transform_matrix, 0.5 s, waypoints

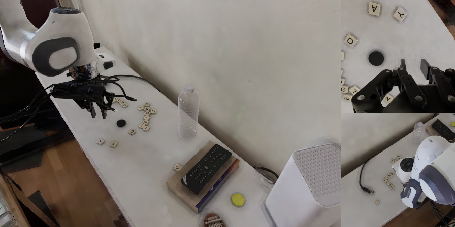R 392 -28 43, -2 0 -100, -64 77 2, 34. Camera 177 -588 575, 51 50 -70, 69 -73 -3
matrix: -0.770 -0.638 -0.020 0.392 -0.638 0.770 0.005 -0.028 0.012 0.016 -1.000 0.043; gripper: 0.034

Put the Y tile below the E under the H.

matrix: -0.180 -0.984 -0.005 0.343 -0.984 0.180 -0.001 -0.095 0.002 0.005 -1.000 0.049; gripper: 0.033
